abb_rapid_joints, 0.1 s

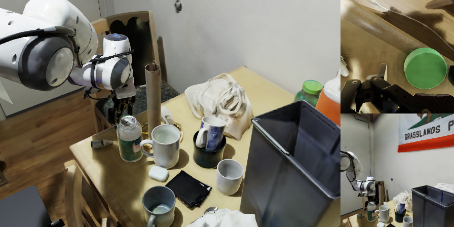R joints 21 48 13 -95 -14 140 100, 563 370 19, -2 1 -100, 87 50 -1, 84. Camera 208 -417 782, 44 62 -65, 81 -58 0
MoveAbsJ [21.1,47.9,13.1,-94.7,-14.1,139.8,100.2], vmax, fine, tool0;
g_MoveTo 84.0;

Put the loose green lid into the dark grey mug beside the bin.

MoveAbsJ [22.0,49.8,12.3,-92.5,-14.9,140.6,100.5], vmax, fine, tool0;
g_MoveTo 84.6;
